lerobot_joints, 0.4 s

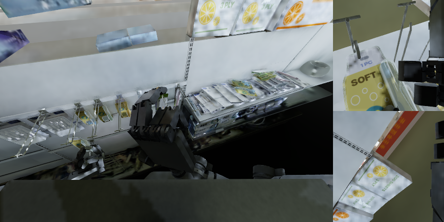R joints -81 106 28 -69 6 -63 -87, 273 14 403, 97 -25 -8, -1 27 -96, 76, tips -106 -34 153, -146 -115 151, -125 -136 151, -51 -80 42, -34 -101 42. L joints -46 -59 -105 77 -134 -75 85, 283 439 74, 79 29 54, 15 -95 29, 18, tips -108 60 139, -110 89 132, -76 92 133, -47 84 40, -28 103 41. Torso joints 144. Base. Camera 36 -1 687, 64 0 -77, 0 -100 0
{"right_j1.pos": -80.8, "right_j2.pos": 105.8, "right_j3.pos": 27.5, "right_j4.pos": -69.1, "right_j5.pos": 6.2, "right_j6.pos": -63.0, "right_j7.pos": -87.2, "right_grip.pos": 47, "right_thumb_x.pos": -105.5, "right_thumb_y.pos": -34.5, "right_thumb_z.pos": 153.1, "right_index_x.pos": -146.3, "right_index_y.pos": -114.6, "right_index_z.pos": 151.3, "right_middle_x.pos": -125.4, "right_middle_y.pos": -136.3, "right_middle_z.pos": 151.0, "right_ring_x.pos": -51.2, "right_ring_y.pos": -79.9, "right_ring_z.pos": 41.9, "right_little_x.pos": -34.5, "right_little_y.pos": -101.1, "right_little_z.pos": 42.3, "left_j1.pos": -46.2, "left_j2.pos": -59.0, "left_j3.pos": -105.1, "left_j4.pos": 77.2, "left_j5.pos": -134.2, "left_j6.pos": -75.4, "left_j7.pos": 84.7, "left_grip.pos": 11, "left_thumb_x.pos": -108.0, "left_thumb_y.pos": 60.1, "left_thumb_z.pos": 138.6, "left_index_x.pos": -110.5, "left_index_y.pos": 89.1, "left_index_z.pos": 132.1, "left_middle_x.pos": -75.7, "left_middle_y.pos": 92.5, "left_middle_z.pos": 132.5, "left_ring_x.pos": -46.7, "left_ring_y.pos": 83.6, "left_ring_z.pos": 40.3, "left_little_x.pos": -28.2, "left_little_y.pos": 103.2, "left_little_z.pos": 41.2, "t1.pos": 144.4, "forward.pos": 0.0, "left.pos": 0.0, "turn_left.pos": 0.0}

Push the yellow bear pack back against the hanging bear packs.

{"right_j1.pos": -80.8, "right_j2.pos": 105.8, "right_j3.pos": 27.5, "right_j4.pos": -69.1, "right_j5.pos": 6.2, "right_j6.pos": -63.0, "right_j7.pos": -87.2, "right_grip.pos": 46, "right_thumb_x.pos": -105.4, "right_thumb_y.pos": -34.7, "right_thumb_z.pos": 153.0, "right_index_x.pos": -146.5, "right_index_y.pos": -114.9, "right_index_z.pos": 151.3, "right_middle_x.pos": -125.7, "right_middle_y.pos": -136.5, "right_middle_z.pos": 150.5, "right_ring_x.pos": -51.5, "right_ring_y.pos": -80.1, "right_ring_z.pos": 41.3, "right_little_x.pos": -34.6, "right_little_y.pos": -101.2, "right_little_z.pos": 41.9, "left_j1.pos": -46.5, "left_j2.pos": -59.6, "left_j3.pos": -105.1, "left_j4.pos": 77.2, "left_j5.pos": -134.0, "left_j6.pos": -74.8, "left_j7.pos": 84.7, "left_grip.pos": 9, "left_thumb_x.pos": -108.0, "left_thumb_y.pos": 60.0, "left_thumb_z.pos": 138.7, "left_index_x.pos": -110.5, "left_index_y.pos": 89.1, "left_index_z.pos": 132.2, "left_middle_x.pos": -75.6, "left_middle_y.pos": 92.4, "left_middle_z.pos": 132.5, "left_ring_x.pos": -46.8, "left_ring_y.pos": 83.7, "left_ring_z.pos": 40.2, "left_little_x.pos": -28.2, "left_little_y.pos": 103.2, "left_little_z.pos": 41.2, "t1.pos": 144.4, "forward.pos": -0.1, "left.pos": -0.1, "turn_left.pos": 0.0}
